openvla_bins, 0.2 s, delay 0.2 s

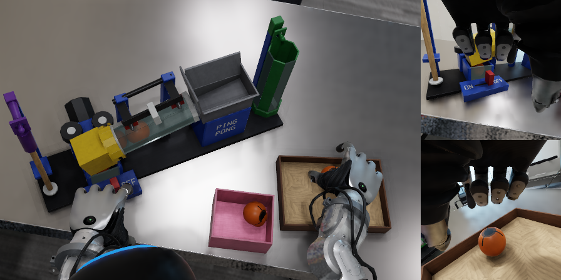R 198 44 891, -51 -21 83, -72 63 -29, 54, tips 5 -68 140, 6 -142 137, 15 -88 86, 26 -93 78, 38 -100 70. L -132 122 811, 32 34 89, -9 -92 38, 64, tips -2 65 132, -2 151 131, 11 95 81, 26 99 78, 41 103 69. Camera 865, 9 -46 -89

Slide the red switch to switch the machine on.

130 130 130 128 130 128 154 128 128 128 128 128 128 128 128 128 128 128 128 128 128 128 128 128 128 128 128 128 185 128 128 128 128 128 128 128 128 128 128 128 128 128 128 128
